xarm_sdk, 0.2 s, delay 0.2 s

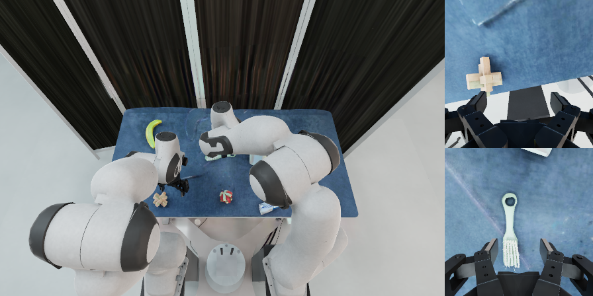R 488 15 101, -1 -1 -100, -99 -16 1, 55. L 267 232 117, -29 8 -95, -25 -97 0, 85. Camera -83 8 1139, 49 1 -87, 1 -100 0
right.set_servo_cartesian([487.6, 15.0, 100.5, 179.1, -0.2, -80.8])
right.set_gripper_position(554)
left.set_servo_cartesian([267.5, 232.2, 117.2, -180.0, 17.4, -14.5])
left.set_gripper_position(849)

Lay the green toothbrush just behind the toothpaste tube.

right.set_servo_cartesian([494.6, 40.8, 100.0, 179.1, -0.3, -81.2])
right.set_gripper_position(555)
left.set_servo_cartesian([267.4, 232.2, 117.2, -180.0, 17.4, -14.5])
left.set_gripper_position(850)
